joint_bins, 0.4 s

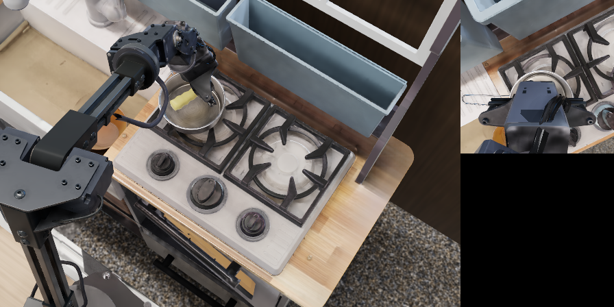R joints 15 16 14 -15 46 53, 364 64 67, 26 -13 -96, -49 -87 -1, 13. Camera 31 -197 838, 32 20 -93, 54 -84 0

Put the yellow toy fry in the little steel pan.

128 136 134 124 115 133 0
